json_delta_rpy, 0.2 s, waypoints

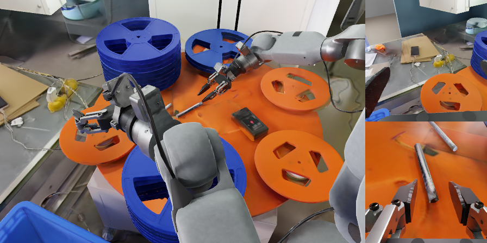R 589 -255 43, 40 73 -55, 88 -48 0, 41. L 547 220 388, 95 -13 -27, -13 -99 1, 100. Camera 102 478 808, 43 -54 -72, -79 -62 -1

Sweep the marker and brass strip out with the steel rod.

{"right": {"position": {"x": 2.3, "y": 0.6, "z": -7.9}, "rotation": {"roll": -0.5, "pitch": 0.4, "yaw": 0.3}}}
